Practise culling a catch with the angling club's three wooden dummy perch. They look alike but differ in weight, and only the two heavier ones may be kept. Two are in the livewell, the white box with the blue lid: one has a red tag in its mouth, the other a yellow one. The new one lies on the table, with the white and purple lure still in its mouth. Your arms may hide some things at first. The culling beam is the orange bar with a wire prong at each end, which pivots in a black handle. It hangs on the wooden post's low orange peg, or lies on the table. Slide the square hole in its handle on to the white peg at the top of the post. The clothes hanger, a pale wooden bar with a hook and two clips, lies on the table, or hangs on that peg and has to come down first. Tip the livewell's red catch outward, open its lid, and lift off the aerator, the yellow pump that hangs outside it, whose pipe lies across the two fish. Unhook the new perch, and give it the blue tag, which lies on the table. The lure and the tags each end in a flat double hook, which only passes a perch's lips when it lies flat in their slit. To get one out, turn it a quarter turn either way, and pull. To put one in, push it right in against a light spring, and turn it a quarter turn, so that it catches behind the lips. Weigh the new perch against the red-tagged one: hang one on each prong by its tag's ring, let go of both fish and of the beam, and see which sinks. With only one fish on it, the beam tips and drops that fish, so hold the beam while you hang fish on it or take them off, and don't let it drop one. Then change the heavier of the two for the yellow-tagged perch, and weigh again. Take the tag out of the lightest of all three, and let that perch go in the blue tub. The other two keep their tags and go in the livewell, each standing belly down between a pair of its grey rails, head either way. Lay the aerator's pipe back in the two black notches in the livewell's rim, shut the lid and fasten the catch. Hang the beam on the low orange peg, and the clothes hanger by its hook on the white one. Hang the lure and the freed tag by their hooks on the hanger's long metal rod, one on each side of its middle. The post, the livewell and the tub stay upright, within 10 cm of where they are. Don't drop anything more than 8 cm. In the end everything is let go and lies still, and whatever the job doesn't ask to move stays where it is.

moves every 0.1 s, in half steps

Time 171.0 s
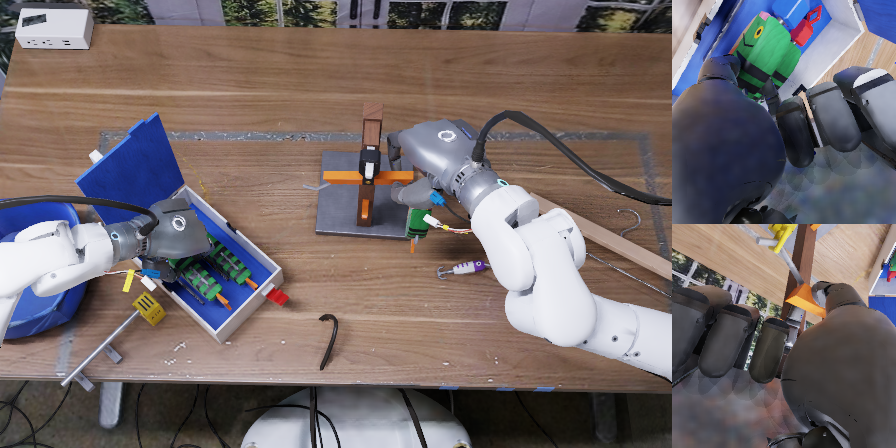C566 R521721365483598513494513401010e618708287 L439777354478597510567507574027e393708258

hold
L496498501
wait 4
L500518500
L502534501
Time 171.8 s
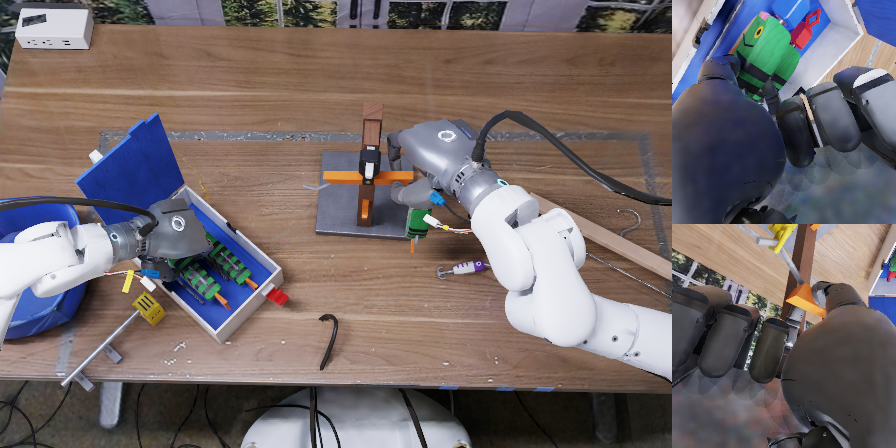C566 R521721365483598513494513401010e618708287 L438778355477597511567507574027e393709258

L507532498
L507526496
L504522499500498500490
L503524497
